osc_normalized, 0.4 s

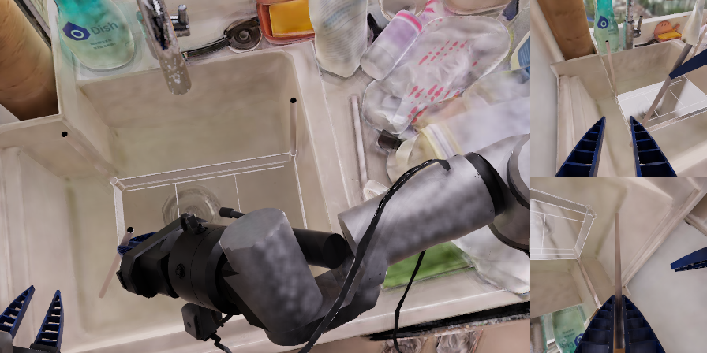R 342 174 136, 32 61 -73, -45 77 45, 9. L 295 293 119, 85 -31 -42, -34 -94 1, 31. Camera 188 22 910, 26 -5 -96, -19 -98 0

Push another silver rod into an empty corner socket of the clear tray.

[-0.027, 0.054, -0.007, -0.162, -0.275, 0.316, 1.00, 0.000, 0.000, 0.000, 0.000, 0.000, 0.000, 0.40]
